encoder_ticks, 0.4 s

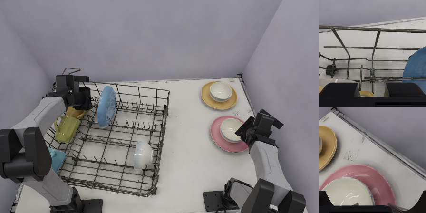R joints -27 61 31 -16 5 20, 243 -428 66, 57 -39 -73, -70 -69 -17, 53. L joints 1 100 73 -25 12 8, 428 286 103, 62 -19 -77, -21 -98 7, 8. Camera -105 -21 844, 57 -3 -82, -6 -100 0
1746,2748,2398,1864,2110,2280,53,2061,3182,2882,1764,2183,2135,8

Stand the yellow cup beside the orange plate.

1760,2688,2483,1721,2091,2278,50,2041,3170,2955,1689,2169,2117,0
